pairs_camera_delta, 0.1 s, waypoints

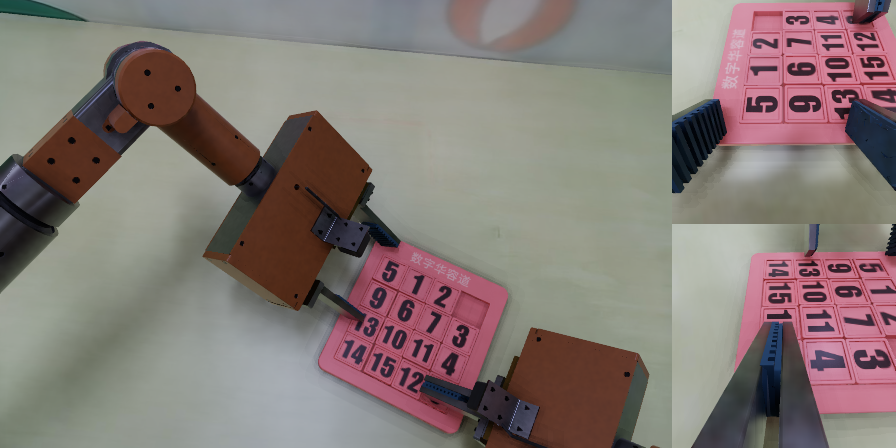R 99 160 507, -69 -10 72, 46 -82 33, 0. L 32 51 550, 62 55 56, -44 83 -33, 79. Camera 556, 1 -37 -93

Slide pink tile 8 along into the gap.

R: position x=+4 y=+4 z=+4 rotation rx=+0.4 ry=+0.2 rz=-0.2 | L: position x=+0 y=+0 z=+0 rotation rx=+0.2 ry=-0.7 rz=-0.1 grip=-1
